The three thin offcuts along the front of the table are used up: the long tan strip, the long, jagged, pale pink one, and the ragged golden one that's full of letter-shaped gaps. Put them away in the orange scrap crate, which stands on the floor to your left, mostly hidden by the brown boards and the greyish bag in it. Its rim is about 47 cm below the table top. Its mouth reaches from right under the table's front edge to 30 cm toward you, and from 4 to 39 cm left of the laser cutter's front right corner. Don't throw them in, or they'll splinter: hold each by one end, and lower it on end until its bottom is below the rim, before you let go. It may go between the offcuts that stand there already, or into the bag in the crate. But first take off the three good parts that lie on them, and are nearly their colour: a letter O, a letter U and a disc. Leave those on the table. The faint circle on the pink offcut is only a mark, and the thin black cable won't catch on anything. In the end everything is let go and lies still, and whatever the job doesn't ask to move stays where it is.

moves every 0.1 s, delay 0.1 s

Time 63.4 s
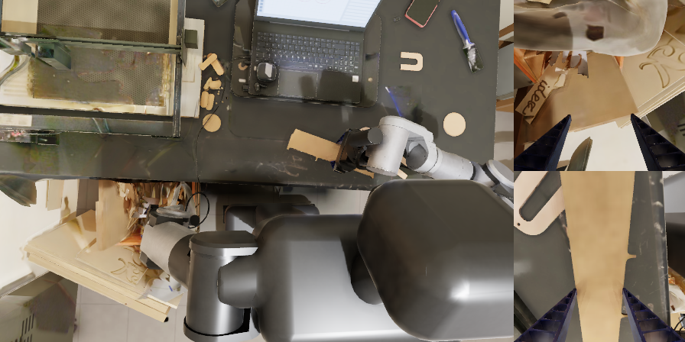C585 R584737265501600499466500406060e648670242 L421810200449585485492478403079e468686213

R462503494e475501525
R480502498
R479503497500498500490
R471504496500498499490
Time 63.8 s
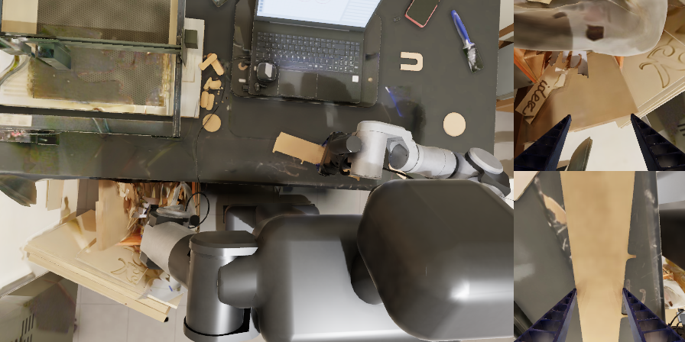C585 R573738263500600500468500405060e640671248 L421810200449585485492478403079e468686213

R464503494e470499521
R481502498e486491520
R486504500501498500490
R483507498
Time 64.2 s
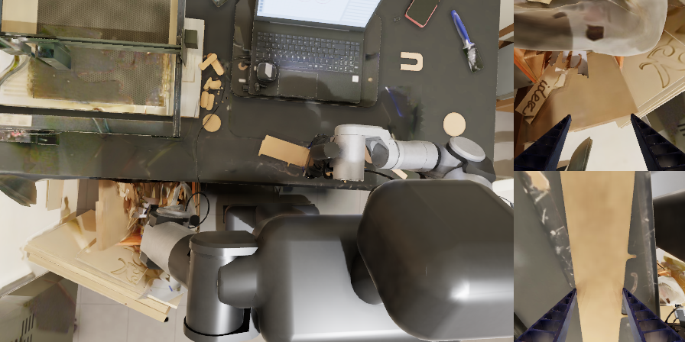C585 R563740261500600499469499405060e631672254 L421810200449585485492478403079e468686213

R480507497501498500490
R488505499e488494512
R492507500e493491512
R495508502
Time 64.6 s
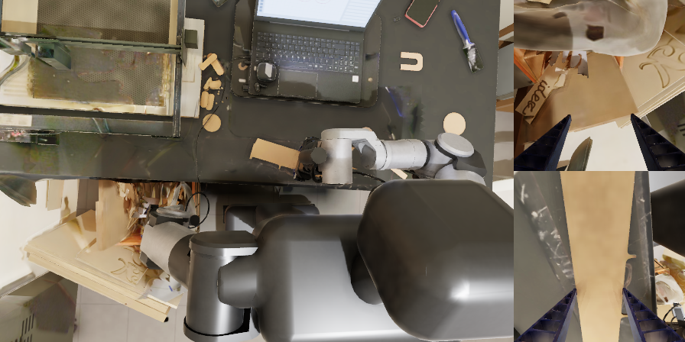C585 R557742260500600500471500404060e626672256 L421810200449585485492478403079e468686213

R495508500
R496505501
R499505501
R500506501e500495505
